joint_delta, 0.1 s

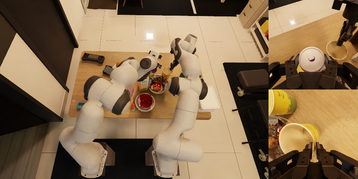R joints -15 65 1 -52 12 97 -103, 697 -370 120, -25 30 -92, 59 -71 -39, 9. L joints -40 34 8 -106 13 180 -64, 650 -196 255, 57 -31 -76, -49 -87 -1, 53. Camera -97 -11 1257, 45 -2 -89, 0 -100 2

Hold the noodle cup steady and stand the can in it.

R500500500500500500500501 L493502503507499495496501
